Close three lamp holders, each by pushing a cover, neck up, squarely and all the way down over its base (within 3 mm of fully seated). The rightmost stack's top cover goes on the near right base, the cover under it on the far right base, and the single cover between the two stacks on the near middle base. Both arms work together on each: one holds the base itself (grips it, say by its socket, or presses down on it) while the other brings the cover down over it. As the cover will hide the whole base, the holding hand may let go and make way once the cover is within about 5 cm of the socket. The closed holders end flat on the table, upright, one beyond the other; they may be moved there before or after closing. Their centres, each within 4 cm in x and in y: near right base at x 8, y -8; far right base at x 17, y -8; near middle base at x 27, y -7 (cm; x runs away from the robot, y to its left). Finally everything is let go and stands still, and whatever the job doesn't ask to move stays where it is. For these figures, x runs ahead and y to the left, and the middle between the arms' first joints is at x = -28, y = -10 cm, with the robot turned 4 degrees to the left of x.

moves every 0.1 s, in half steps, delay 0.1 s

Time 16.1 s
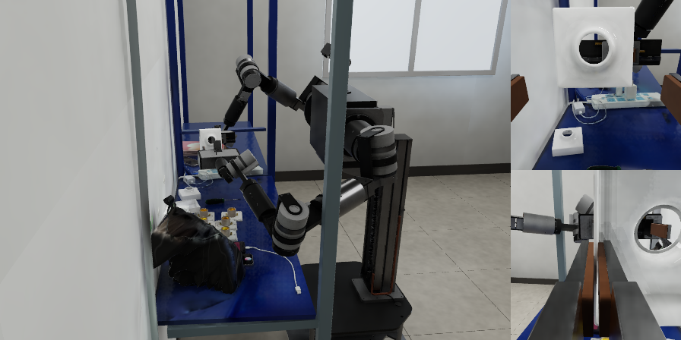C520 R468636703521483404402500479002e497581756 L462635678478500598598500522074e524655536

hold
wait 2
L496496520
L491492539498500500500
L490492555494502499500
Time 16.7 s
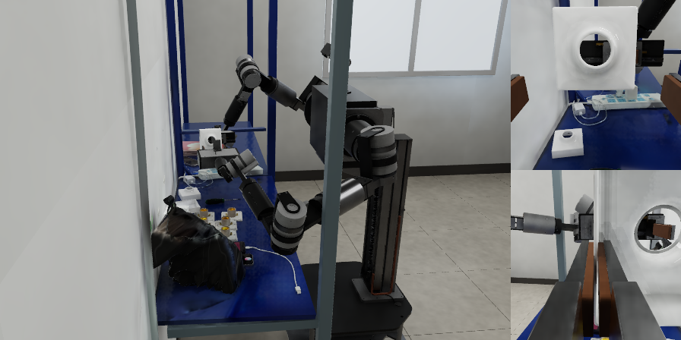C520 R468636703521483404402500479002e497581756 L461634684478502598598500522074e520655541

L486490565494502499500e460512564
L489492559e474538567
L492500549
L494502536
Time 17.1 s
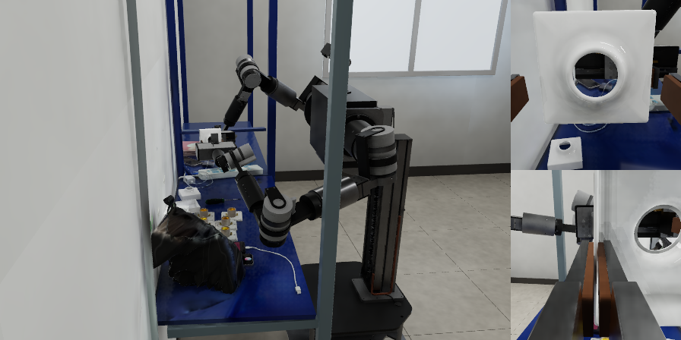C520 R468636703521483404402500479002e497581756 L458633695479503598598500521074e515657551

L495500524e496532538
L499500512500500500460e503532529
L502500504500500498460
L500500500500500498460
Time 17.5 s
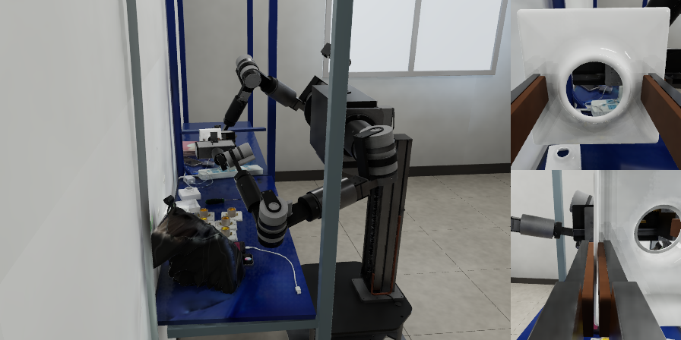C520 R468636703521483404402500479002e497581756 L458633697479504598598500521045e514659555

L500500500500500500460
L500500500500500500460
L500500500500500500460
hold
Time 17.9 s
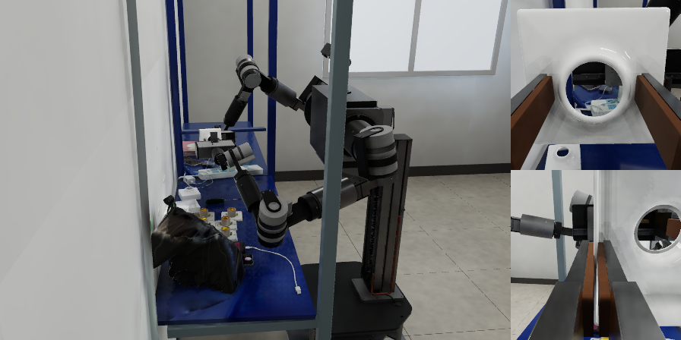C520 R468636703521483404402500479002e497581756 L458633697479504598598500521045e514659555

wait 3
R500500500500500500540
R500500500500500500540
R500500500500500500540
R500500500500500500534
R500500500500500500519
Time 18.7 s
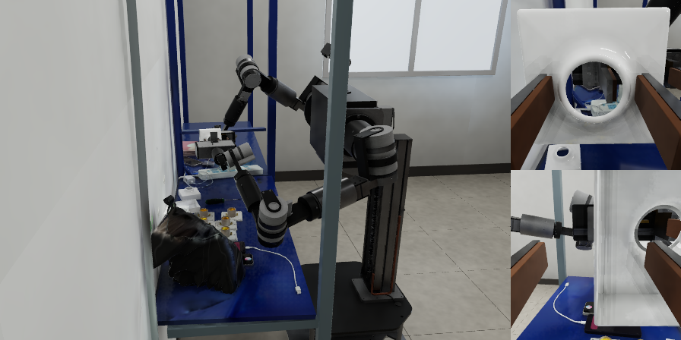C520 R468636703521483404402500479072e497581756 L458633697479504598598500521045e514659555

hold
hold
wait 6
L505494476
L510488451
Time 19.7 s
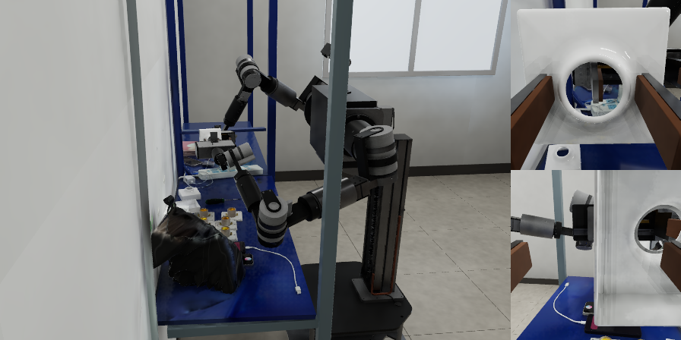C520 R468636703521483404402500479073e497581756 L459633695479504598598500521045e515659552

L521490426490500499490e530500449
L529496407480502498490e533486437
L530512431466502496490
L533526460454504495490
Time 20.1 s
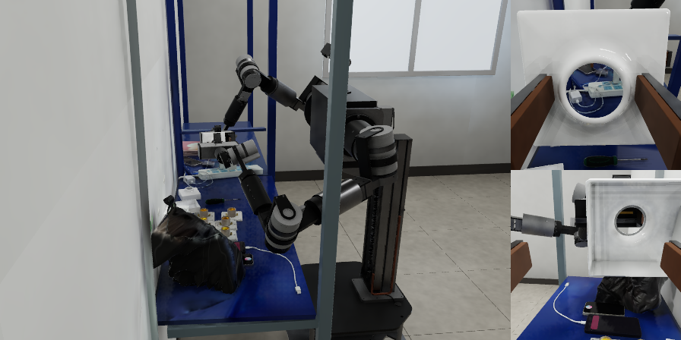C520 R468636703521483404402500479073e497581756 L465634680481521596598501519045e518653544

L531528473450506494490
L530530481448506494490e461428522
L532532484446506496490e457436539
L532530486448506496490
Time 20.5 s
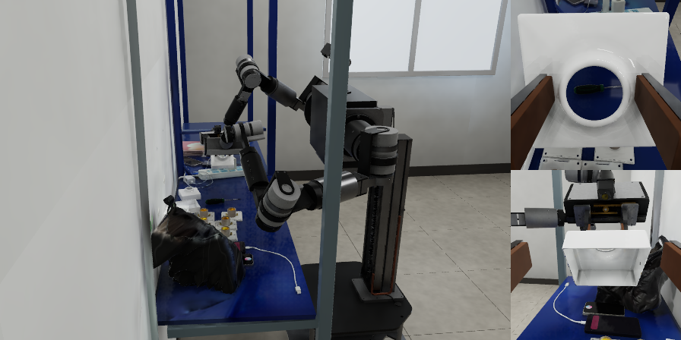C520 R468636703521483404402500479073e497581756 L472642674487559580599502514045e511636545

L532530484448506494490
L532532484448506494490e458440568
L532532486448506496490e458458582
L534532488450506494490
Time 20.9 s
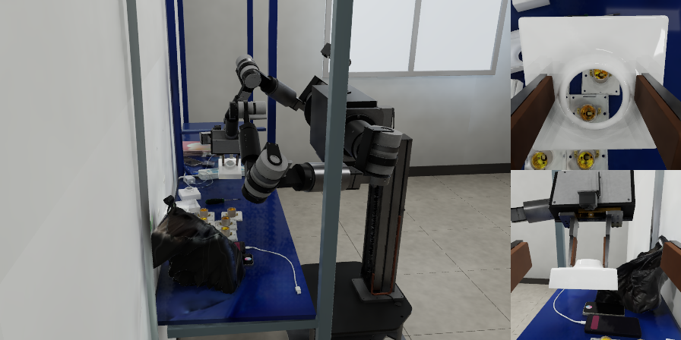C520 R468636703521483404402500479073e497581756 L479651669494587550600502509045e503622558

L529526489456506495490
L523522491464504496490e477486576
L519518492472504497490e482516568
L516516498478504497490
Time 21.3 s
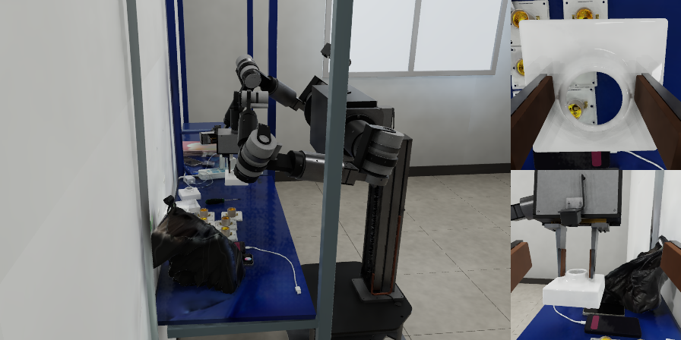C520 R468636703521483404402500479073e497581756 L485656666498597522600501504045e498615572

L508508501488500499490
Le499508512
Le500512504
hold
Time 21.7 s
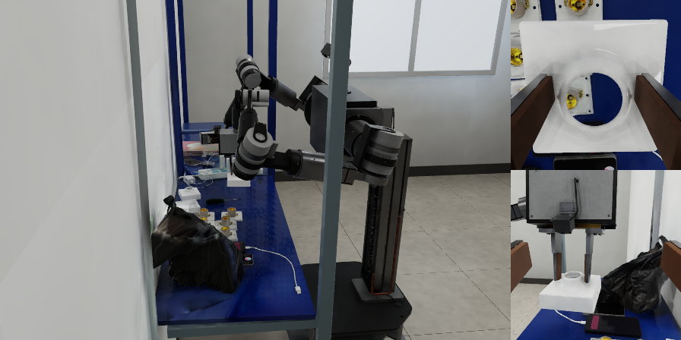C520 R468636703521483404402500479073e496581756 L486657666499599517600500504045e496616577

hold
hold
R503516494504496500500e496506502
R506560481518486502500e490522501
R511614471535474508500e484538498
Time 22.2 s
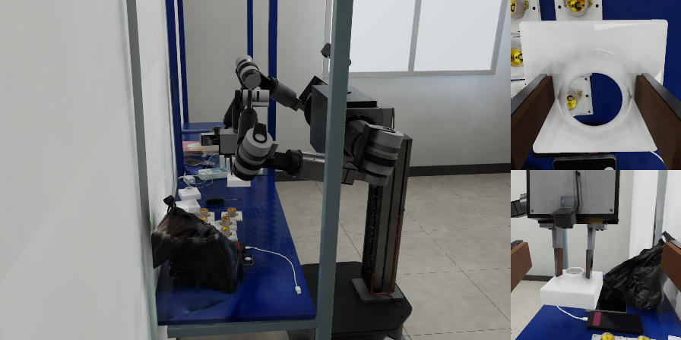C520 R468642701526490404404501474073e495584756 L486657666499599517600500504045e496616577

R515654474547466515500e482552498
R512676487550464522500e480562498
R504682504551466526500e482564498
R492664515547470528500e486556498
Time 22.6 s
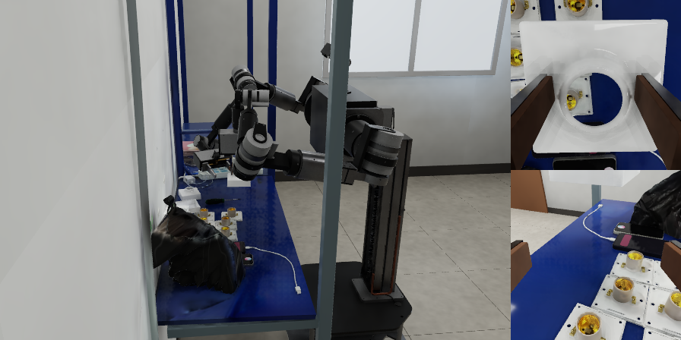C520 R470680698548532418414501449073e492594756 L486657666499599517600500504045e496616577

R486626520535476526500e490546501
R488574515520486516500e494528501
R495524506506494505500e498512500
hold
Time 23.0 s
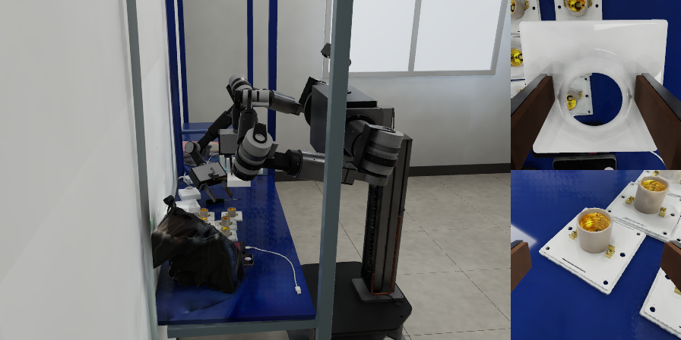C520 R468698701552551432421500439073e490602756 L486657666499599517600500504045e496616577

hold
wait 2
R512514483e502502498
R538540450e502506498
R561552427e502508498
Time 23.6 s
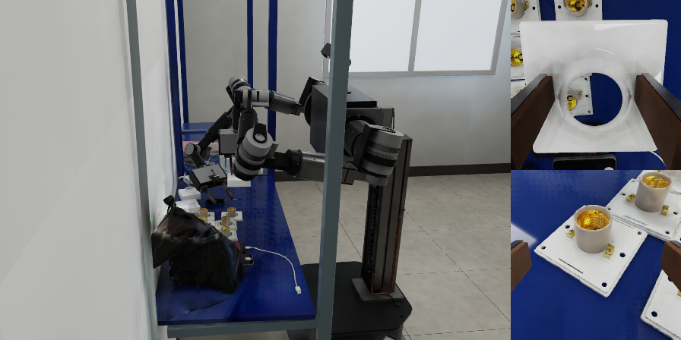C520 R472702696552552432421499439074e490603756 L486657666499599517600500504045e496616577

R551536439e502506498
R523512476e500502500
R504502496
hold
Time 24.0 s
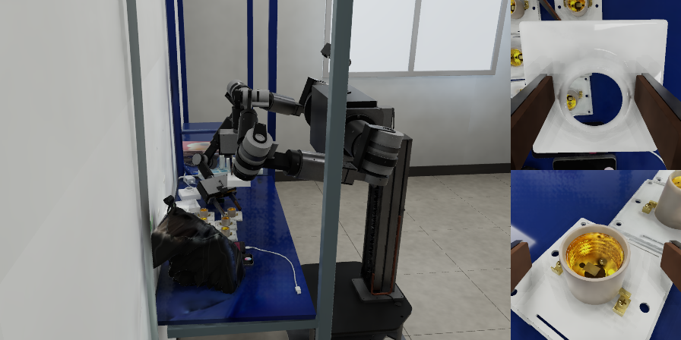C520 R478707689552551432421500439074e491604755 L486657666499599517600500504045e496616577

hold
hold
R500500500500500500460
R500500500500500500460
R500500500500500500460
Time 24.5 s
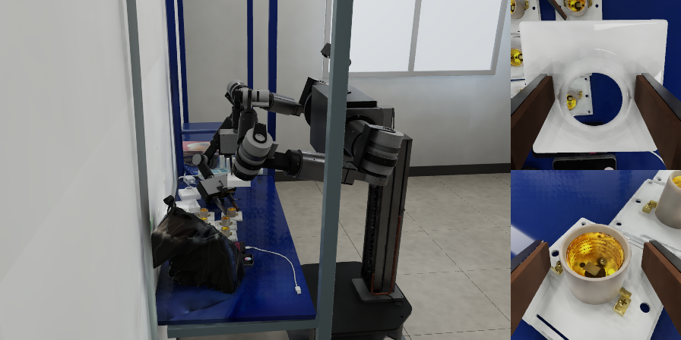C520 R478707689552551432421500439036e490604755 L486657666499599517600500504045e496616577

R500500500500500500462
R500500500500500500468
R500500500500500500468
R500500500500500500468
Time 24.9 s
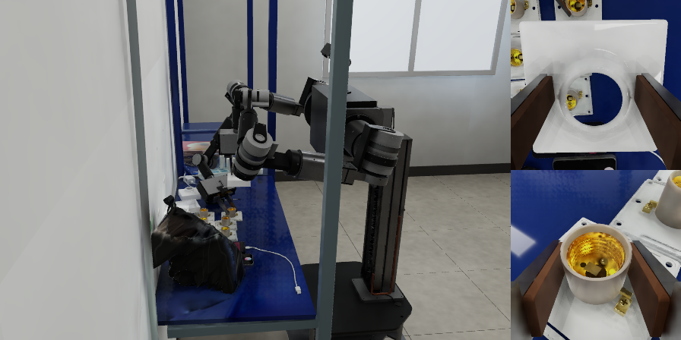C520 R478707689552551432421500439033e491603755 L486657666499599517600500504045e496616577

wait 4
R508498503e502490498
R529494511500502500490e506470499
R550490520e510450501
R565486526500502500490e512444501
R566484524e514448502
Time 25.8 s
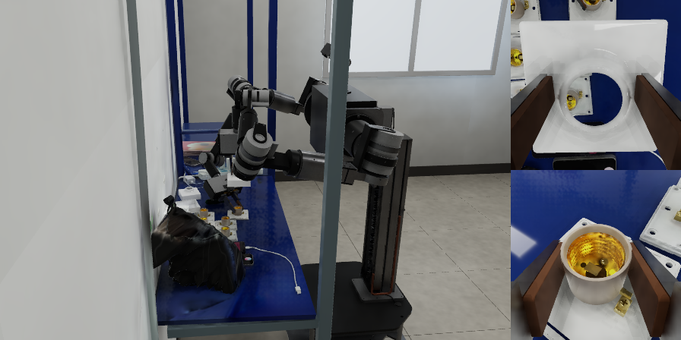C520 R488706693551551431420500440033e492597755 L486657666499599517600500504045e496616577

R545488515e510466501
R515494506e504486500
hold
hold
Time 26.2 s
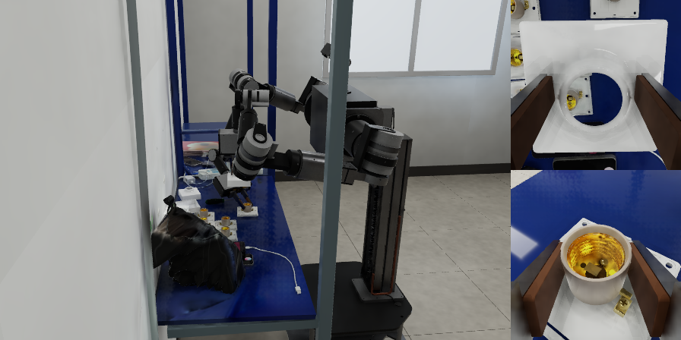C520 R494704695551551431420500440033e493591756 L486657666499599517600500504045e496616577

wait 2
R506506503e500502500
R517518506e498506500
R519520506500502500490e498508500
R510510503e500504500
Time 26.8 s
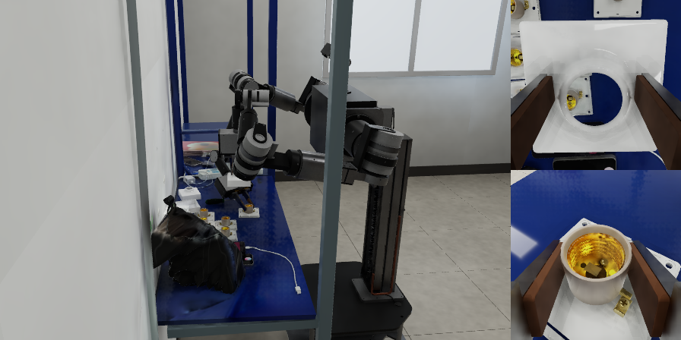C520 R497707696550551431419499441033e493592756 L486657666499599517600500504045e496616577

hold
hold
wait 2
L511514511
L521528525502502500490
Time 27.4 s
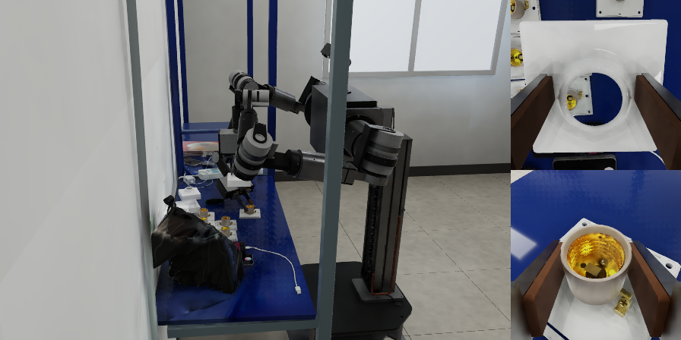C520 R497707696550551430419499441033e493592756 L487658668499599517600500505045e496619579

L535546542e497560542
L546560556e497576558
L553566563502504498490
L553568563
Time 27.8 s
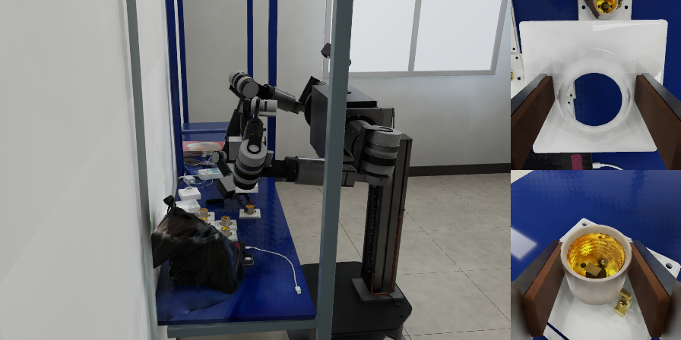C520 R497707696550551430419499441033e493592756 L497672681499598519600500503045e496632590

L540566555e510572555
L527562547502502498490e516580554
L512552540
L497544526
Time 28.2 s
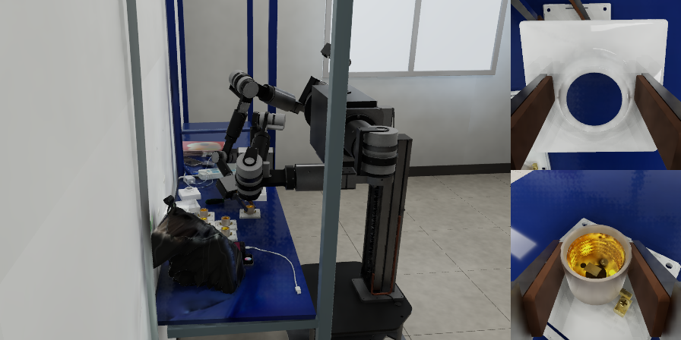C520 R497707696550551430419499441033e493592756 L501684690500598520600500502045e498644599

L494532515e515546526
L495522511e517550526
L501514510
L500504502
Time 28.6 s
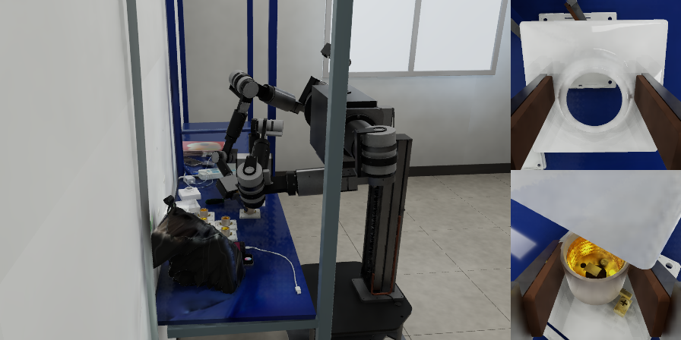C520 R497707696550551430419499441033e493592756 L500688692500598520600500502045e500650602

hold
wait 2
R500500500500500500540
R500500500500500500540
R500500500500500500529
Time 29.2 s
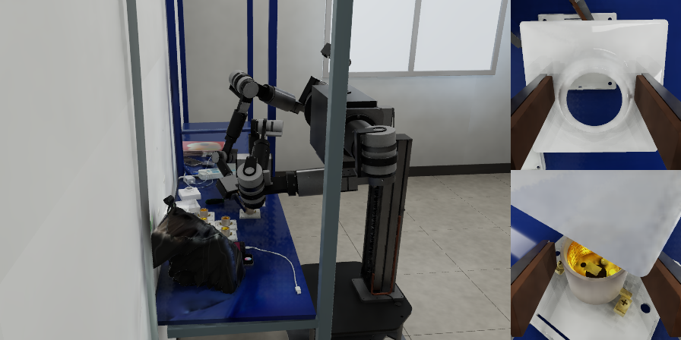C520 R497707696550551431419499441072e493592756 L500688692500598520600499502045e500650602

hold
hold
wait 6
R486488518e500494500
R455460559e504482500
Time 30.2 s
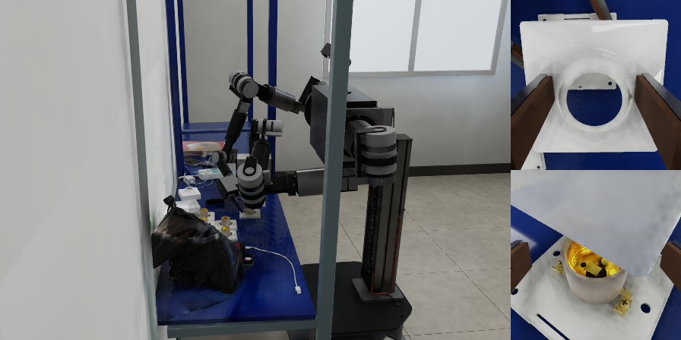C520 R496706697551551431419500441073e493591756 L500688692500598520600499502045e500650602

R436438585e506474501
R448448570e504480502
R476478529e502492502
R496496504
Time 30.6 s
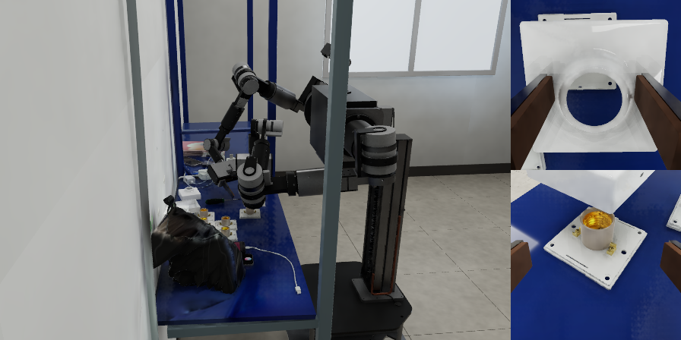C520 R486696710550551431419499441073e494588756 L500688692500598520600499502045e500650602

hold
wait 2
L493512507
L486524517
L486530520e515536528
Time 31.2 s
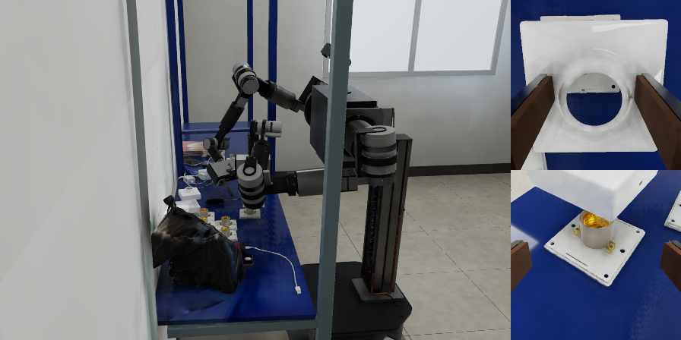C520 R486696710550551431419499441073e494588756 L498692694500598520600500502045e502653604

L486532520498498502490e520544533
L490534519
L492534513
L497526506e519538512
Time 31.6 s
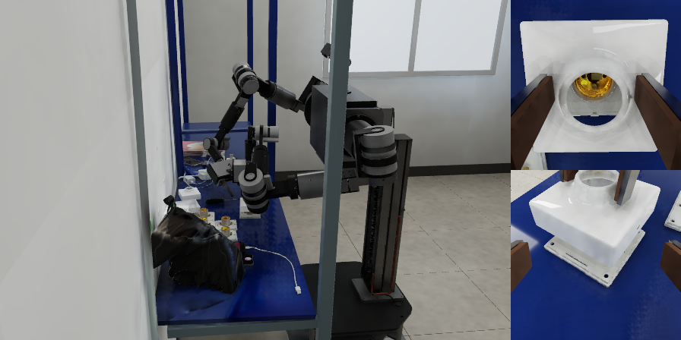C520 R486696710550551431419499441073e494588756 L495698698499598519600501503045e504658608

L500520500e523544513
L504512502
L502504502
hold
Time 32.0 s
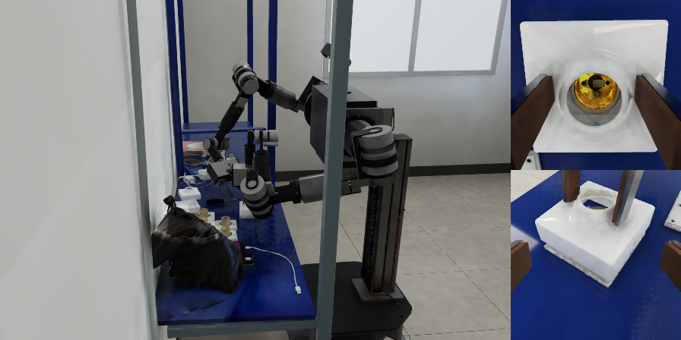C520 R486696710550551431419499441073e494588756 L495701698499598519600500503045e507663609

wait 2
L500504500
L502510500
L502512500e515526510
L500512500e519530512
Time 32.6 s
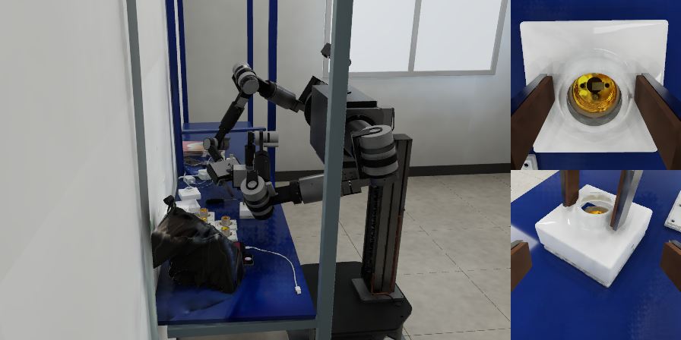C520 R486696710550551431419499441073e494588756 L496703698499598519600501503045e508665610

L502512502
L502510500
L500506498
Le507510507
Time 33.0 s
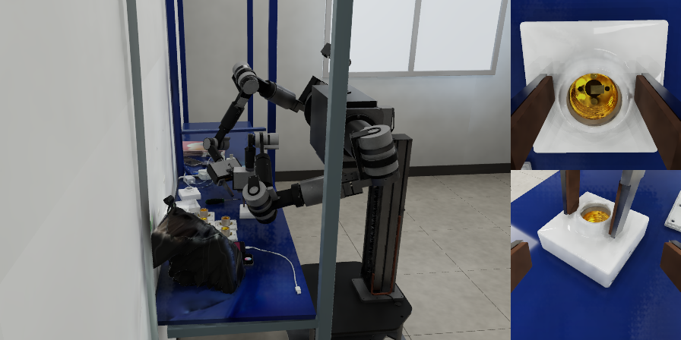C520 R486696710550551431419499441073e494588756 L496704698499598519600501503045e510668611

Le507510507
hold
hold
hold
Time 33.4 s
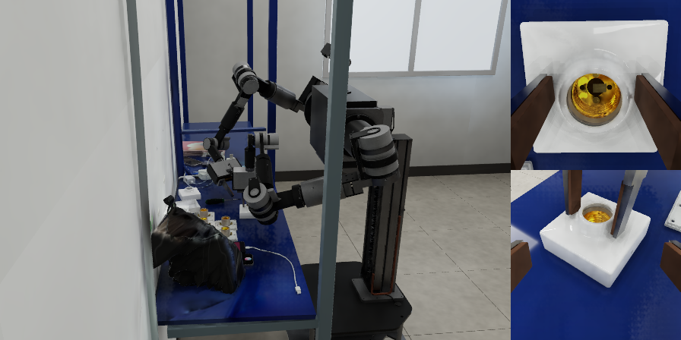C520 R486696710550551431419499441073e494588756 L496704698499598519600501503045e510669611

L502500500500500500516
L502500500500500500516
L500500502500500500510
hold
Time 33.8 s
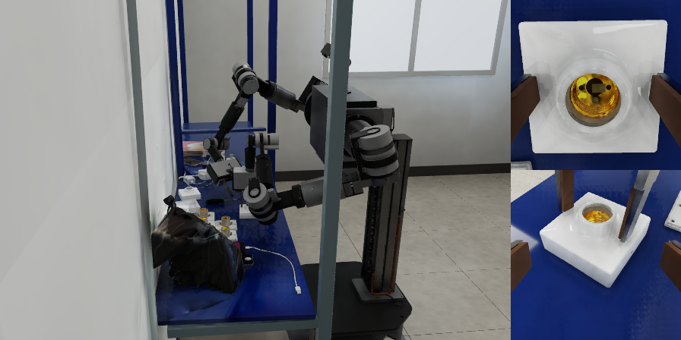C520 R486696710550551431419499441073e494588756 L496704698499598519600501503062e510668611

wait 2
L499476494
L499452490
L472444479512498501500
L445442468522496501500
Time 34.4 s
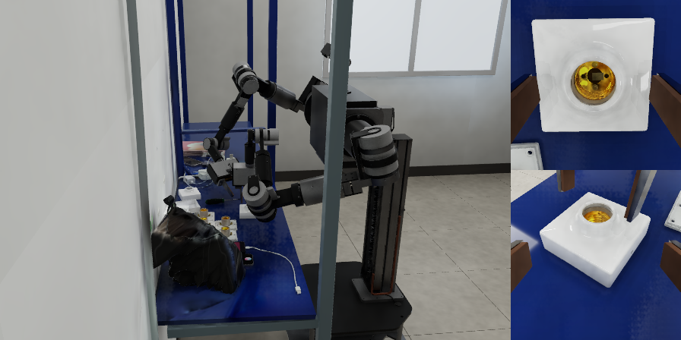C520 R486696710550551431419499441073e494588756 L493696695499597523600501503061e509668607

L426472459528494501500
L414498460534494504500
L412510458534494502500
L412512458534494502500
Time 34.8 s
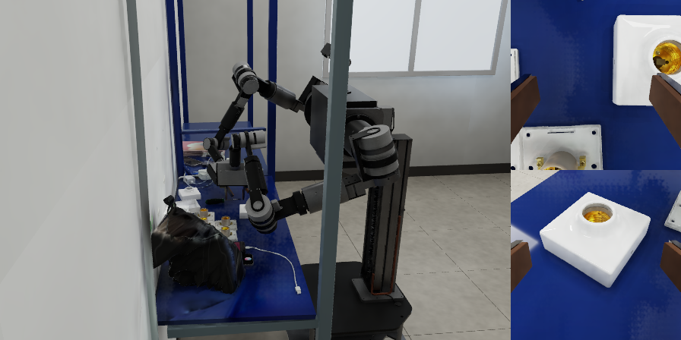C520 R486696710550551431419499441073e494588756 L473693686495587549600502507061e512672590

L418512458532494502500
L420512459530494501500
L431510466526494501500e519514454
L443508471522494501500e514508463
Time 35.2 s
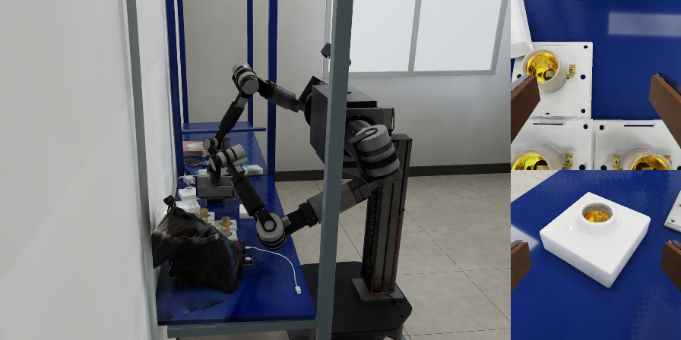C520 R486696710550551431419499441073e494588756 L457694679491574567599501512061e517678579

L456506477516498500500
L466506482512498499500
L483502492506498501500
hold
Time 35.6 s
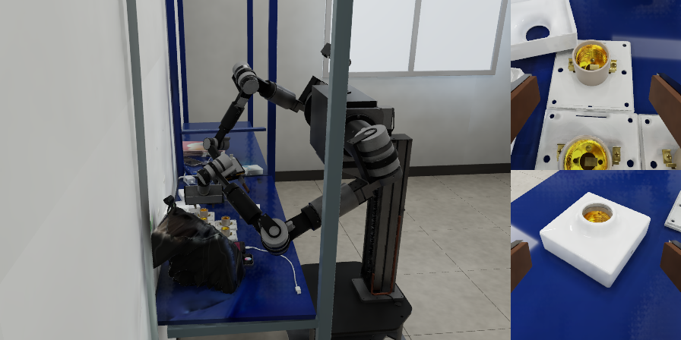C520 R486696710550551431419499441073e494588756 L451695676490569572599500513061e519679576

hold
hold
L496520520502500500495
L493538540500500500495
L495544546
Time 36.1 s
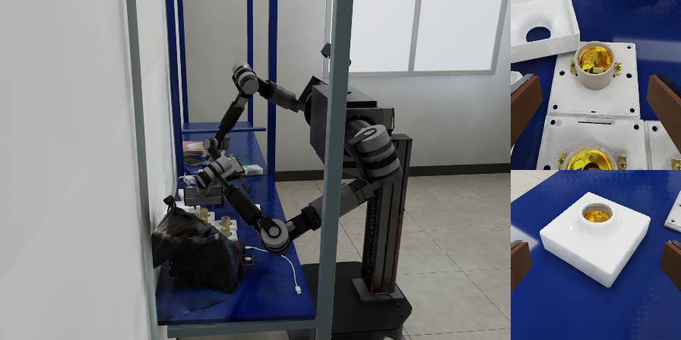C520 R486696710550551431419499441073e494588756 L450699680490568572599500513058e519680579

L494544548
L498534536
L499524524
L499512512
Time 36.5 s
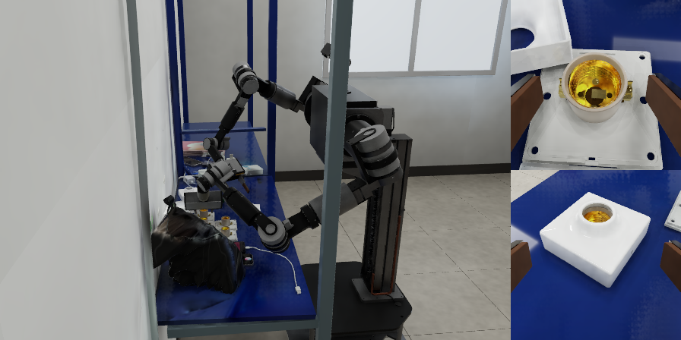C520 R486696710550551431419499441073e494588756 L449707688490568572599500513058e519681584

hold
hold
hold
L500500500500500500460
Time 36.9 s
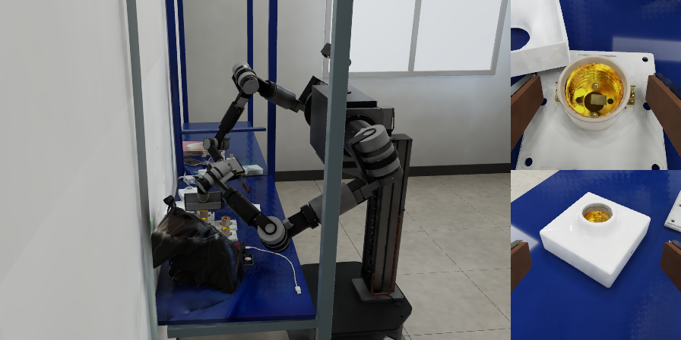C520 R486696710550551431419499441073e494588756 L449707688490568572599500513046e519682585

L500500500500500500460
L500500500500500500466
L500500500500500500468
L500500500500500500468
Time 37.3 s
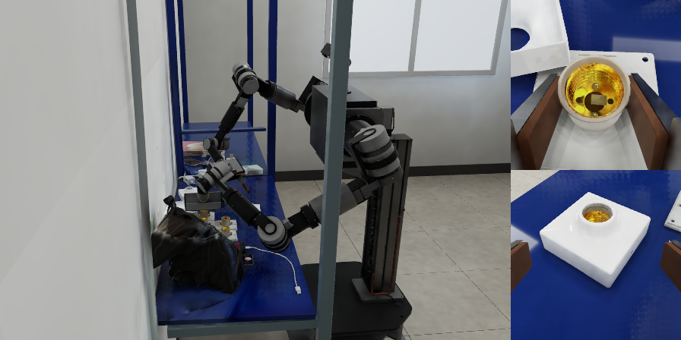C520 R486696710550551431419499441073e494588756 L449707688490568572599500513033e520683585

L500500500500500500468
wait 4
L525498511
L548496522
L565498526500502500490
L577498527500504500490
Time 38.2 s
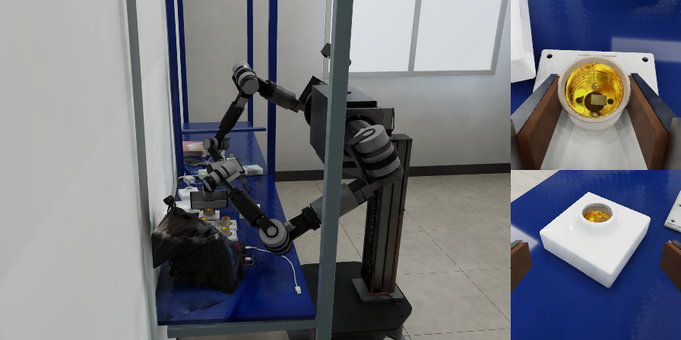C520 R486696710550551431419499441073e494588756 L458706693491568572599500512033e522685585

L568502522
L552504516500504498490
L537506512e507506493
L523506509
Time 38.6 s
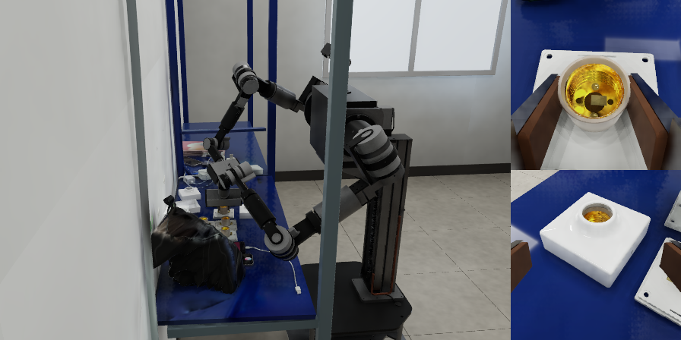C520 R486696710550551431419499441073e494588756 L471707697493568573600500510033e526689585

L510502503
hold
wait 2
R498504504504498500500e500500500
R490512513514494504500e502494500
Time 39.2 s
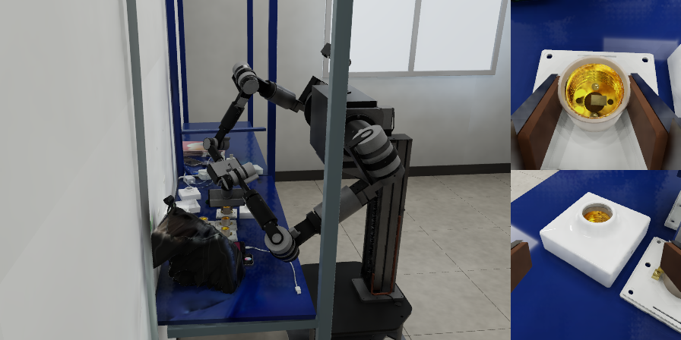C520 R486697711551554433420501440073e495586756 L471707697493568573600500510033e527689584

R479518526525490507500e504486502
R461522538535488514500e506480503
R440522547542486521500e510476501
R417516557545488527500e510474501
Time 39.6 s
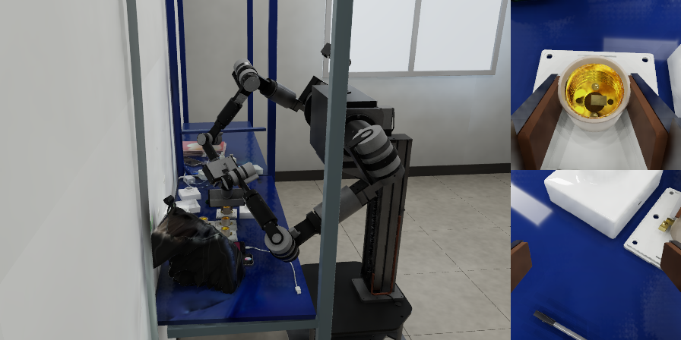C520 R478702719550573453425509434073e496583756 L471707697493568573600500510033e527689584

R392506560546492536500e512472501
R372492560546494542500e514472502
R363474555541498545500e514472502
R368460547533500544500e514474502
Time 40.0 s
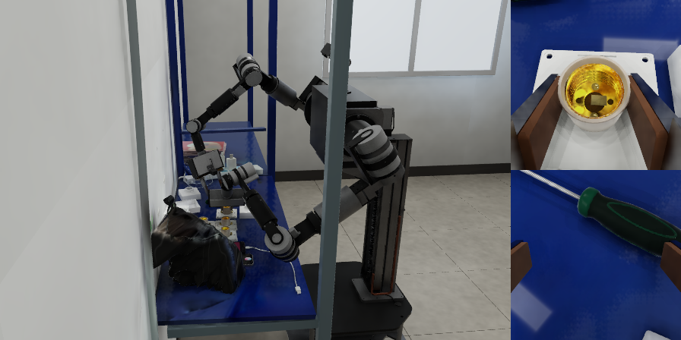C520 R450701733524596486425509435073e498578756 L471707697493568573600500510033e527689584

R381452535526500539500e510478501
R407456521517502530500e508484501
R446472512508502519500e506490501
R481490504503500506500e502496500
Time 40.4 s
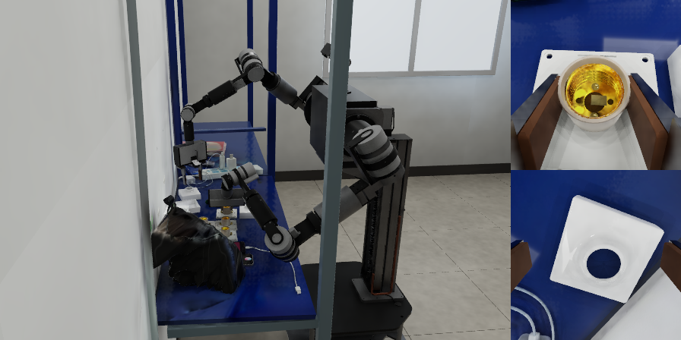C520 R430692739500600499423500436073e500574756 L471707697493568573600500510033e527689584

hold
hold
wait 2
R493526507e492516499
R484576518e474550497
